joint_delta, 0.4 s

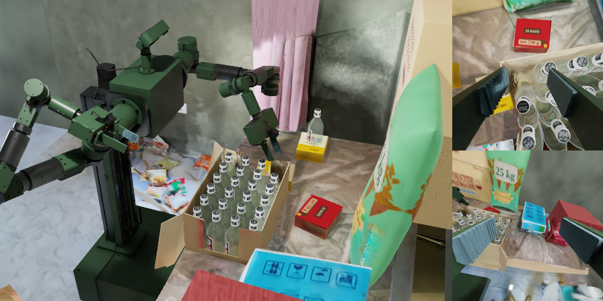R joints 151 19 -51 -130 126 98 35, 180 -466 482, 93 3 -37, 13 -96 25, 86. L joints -4 97 -12 -91 -65 100 -83, 501 -13 225, 47 -8 -88, -19 -98 -1, 52. Camera 872 -1534 1303, -28 77 -56, 94 34 0

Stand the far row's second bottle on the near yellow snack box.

L503562515554509489488501
